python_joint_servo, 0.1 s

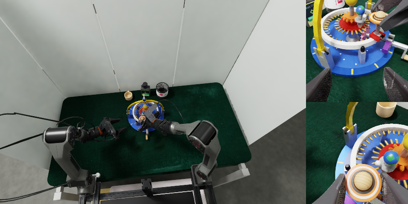R joints 43 104 -45 2 -14 -2, 325 -5 117, 57 52 -64, 67 -74 -1, 42. L joints -1 108 -28 67 -60 -14, 303 129 110, 47 -78 -42, -86 -51 0, 63. Camera -141 -42 1051, 53 -3 -85, -8 -100 -1
right.servo_j([0.756, 1.809, -0.782, 0.041, -0.239, -0.035])
right.gripper.move(0.042)
left.servo_j([-0.009, 1.879, -0.482, 1.164, -1.040, -0.248])
left.gripper.move(0.063)

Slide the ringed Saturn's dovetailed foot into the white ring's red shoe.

right.servo_j([0.755, 1.809, -0.783, 0.039, -0.237, -0.033])
right.gripper.move(0.033)
left.gripper.move(0.065)
